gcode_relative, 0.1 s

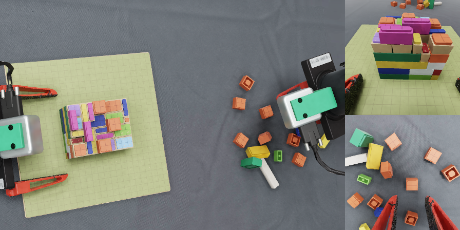R 389 -276 54, -7 19 -98, 95 30 -1, 30. L 356 57 9, 10 -93 -34, -99 -11 0, 98. Camera 303 190 704, 10 -39 -91, -5 -92 39

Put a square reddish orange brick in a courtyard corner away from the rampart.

T1 G91 G1 X-0.2 Y0.2 Z-1.2 A0.0 B0.0 C0.0 S30.5
